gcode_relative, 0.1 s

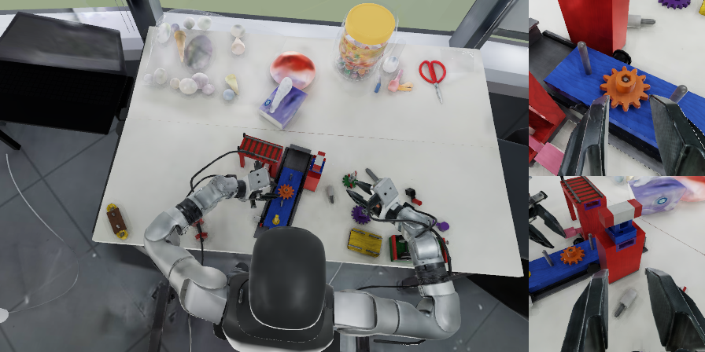R 299 -174 159, 61 70 -38, 75 -66 0, 26. L 311 22 59, 24 -83 -50, -96 -27 0, 28. Camera -41 37 993, 39 2 -92, 9 -100 2

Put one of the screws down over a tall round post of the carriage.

T1 G91 G1 X5.2 Y-6.7 Z-9.2 A0.6 B-0.7 C-0.8 S26.2
T2 G91 G1 X-1.5 Y11.7 Z6.3 A-0.2 B-0.2 C1.9 S28.6
